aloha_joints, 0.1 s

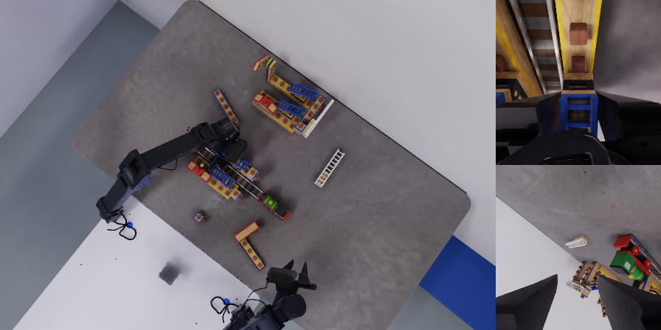R joints -21 43 35 -28 -23 -56, 272 -331 183, 81 12 -57, -47 72 -51, 44. L joints -21 130 105 -53 28 68, 426 67 54, -1 -50 -86, 100 -1 0, 31. Camera 296 -116 1526, 10 9 -99, 61 -79 -1
[-0.372, 2.266, 1.832, -0.932, 0.483, 1.187, 0.35, -0.365, 0.753, 0.609, -0.495, -0.397, -0.970, 0.50]

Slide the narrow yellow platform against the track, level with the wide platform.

[-0.372, 2.265, 1.843, -0.937, 0.480, 1.182, 0.00, -0.365, 0.753, 0.609, -0.495, -0.397, -0.970, 0.50]
